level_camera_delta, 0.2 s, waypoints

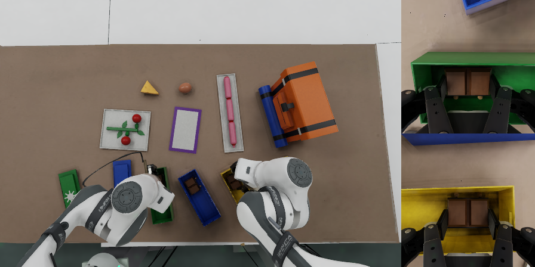R 125 849 -75, -32 94 -16, -45 0 89, 58. L -172 853 -82, 0 100 0, 19 0 -98, 58. Camera 870, -1 99 12, 100 1 0

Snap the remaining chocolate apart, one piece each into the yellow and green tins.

R502497499500500500460 L500500500500500500460
